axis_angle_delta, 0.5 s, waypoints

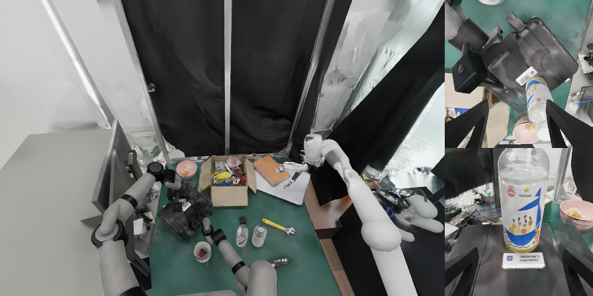R 529 94 209, 74 65 -16, 66 -75 0, 78. L 482 108 374, 0 1 -100, 2 100 1, 55. Camera -60 -65 1280, 69 -4 -72, -8 -100 -2

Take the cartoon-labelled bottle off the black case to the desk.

right position: 7.4 6.7 -0.7; rotation: 0.62 -0.72 -0.31 1.0; gripper: 7.9
left position: 0.0 0.0 0.0; gripper: 5.6
